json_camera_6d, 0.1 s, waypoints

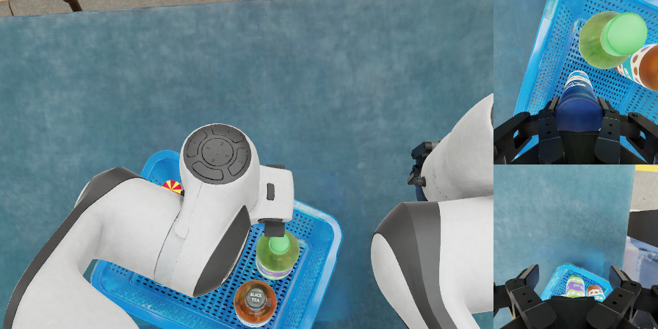R 226 65 794, 0 30 95, 8 95 -30, 85. L -29 89 930, 0 31 95, -2 95 -31, 44. Camera 1081, 0 -30 -95
{"right": {"position": [0.226, 0.065, 0.794], "rotation": [0.997, -0.079, 0.026, 0.083, 0.950, -0.302], "gripper": 0.085}, "left": {"position": [-0.029, 0.089, 0.930], "rotation": [1.000, 0.021, -0.009, -0.023, 0.951, -0.307], "gripper": 0.044}}

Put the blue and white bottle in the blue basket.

{"right": {"position": [0.226, 0.065, 0.794], "rotation": [0.997, -0.078, 0.026, 0.082, 0.950, -0.302], "gripper": 0.085}, "left": {"position": [-0.029, 0.091, 0.937], "rotation": [1.000, 0.015, -0.006, -0.016, 0.955, -0.296], "gripper": 0.004}}
